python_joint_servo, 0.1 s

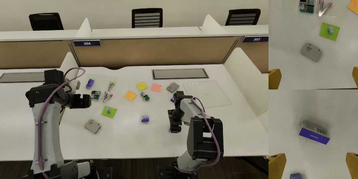R joints -5 94 60 -60 -6 88, 260 -236 71, -5 10 -99, -100 6 6, 80. L joints 12 78 98 -83 7 10, 277 271 314, 45 -2 -89, 0 -100 3, 91. Camera -82 -7 858, 62 0 -78, -2 -100 -2
right.servo_j([-0.088, 1.638, 1.053, -1.049, -0.100, 1.537])
right.gripper.move(0.080)
left.servo_j([0.212, 1.358, 1.702, -1.457, 0.117, 0.177])
left.gripper.move(0.091)

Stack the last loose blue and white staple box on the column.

right.servo_j([-0.076, 1.644, 1.072, -1.080, -0.035, 0.890])
